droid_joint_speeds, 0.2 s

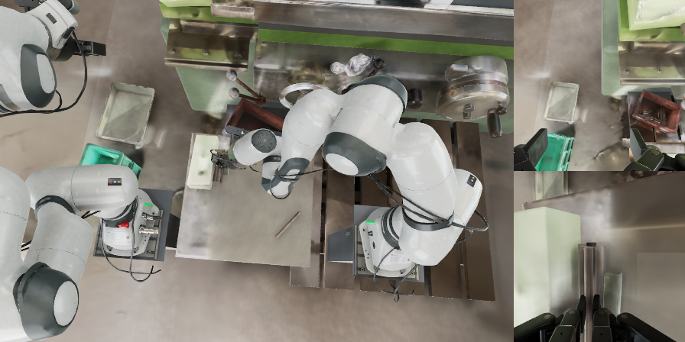R joints 57 42 7 -127 -29 193 93, 191 148 32, 2 42 -91, -5 -91 -42, 11. L joints 7 -63 3 -162 -2 127 10, 352 480 463, 48 0 -88, 0 -100 0, 89. Camera -140 7 1242, 26 1 -97, 8 -100 1

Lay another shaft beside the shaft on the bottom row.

[0.00, 0.01, 0.00, 0.01, 0.00, 0.00, 0.00, 0.97, 0.00, 0.00, 0.00, 0.00, 0.00, 0.00, 0.00, 0.00]
